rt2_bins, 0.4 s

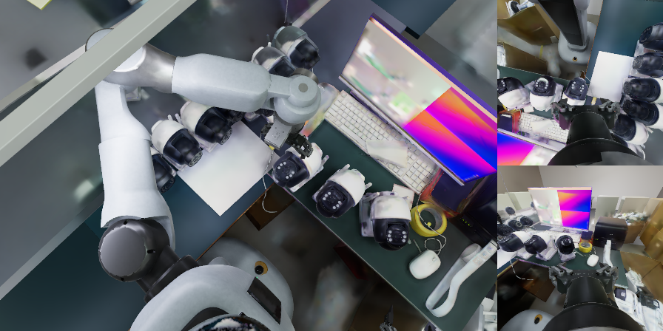R 302 -337 224, 80 21 -57, 26 -97 0, 102. L 406 196 252, -3 -8 -100, -21 98 -7, 102. Camera 117 67 1182, 19 18 -96, 68 -73 0

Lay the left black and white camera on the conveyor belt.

0 128 128 128 128 128 128 0 137 99 110 140 117 68 0
